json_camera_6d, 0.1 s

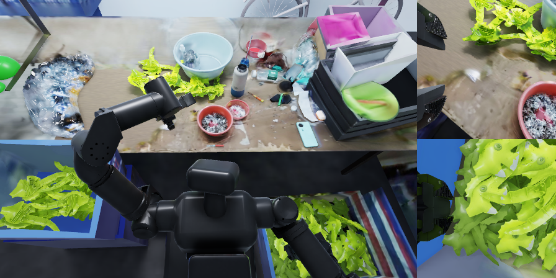R 438 623 1201, -5 57 82, 36 78 -52, 0. L -207 -101 1036, -21 4 98, 49 87 7, 59. Camera 1073, 2 -49 -87
{"right": {"position": [0.438, 0.623, 1.201], "rotation": [0.932, -0.267, 0.244, 0.358, 0.777, -0.518], "gripper": 0.000}, "left": {"position": [-0.207, -0.101, 1.036], "rotation": [0.843, -0.497, 0.207, 0.494, 0.867, 0.071], "gripper": 0.059}}

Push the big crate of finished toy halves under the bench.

{"right": {"position": [0.463, 0.634, 1.184], "rotation": [0.891, -0.374, 0.256, 0.453, 0.717, -0.530], "gripper": 0.000}, "left": {"position": [-0.207, -0.101, 1.036], "rotation": [0.843, -0.496, 0.208, 0.493, 0.867, 0.072], "gripper": 0.058}}
